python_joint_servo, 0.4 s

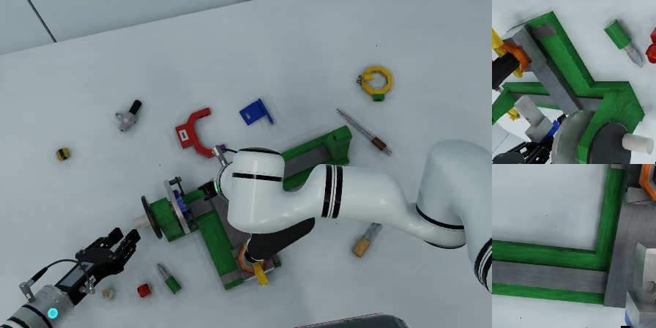R joints 64 122 -127 -67 -149 -78 54, 359 21 99, 29 7 -95, -25 97 -1, 22. L joints 9 -95 108 69 -125 -48 253, 306 196 108, 55 -67 -50, 37 73 -57, 31. Camera 112 49 1063, 26 -7 -96, -26 -97 0
right.servo_j([1.122, 2.134, -2.214, -1.175, -2.607, -1.368, 0.940])
right.gripper.move(0.022)
left.servo_j([0.160, -1.662, 1.882, 1.212, -2.187, -0.836, 4.413])
left.gripper.move(0.031)

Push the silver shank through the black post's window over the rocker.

right.servo_j([1.192, 2.132, -2.274, -1.127, -2.521, -1.365, 1.088])
right.gripper.move(0.000)
left.gripper.move(0.032)
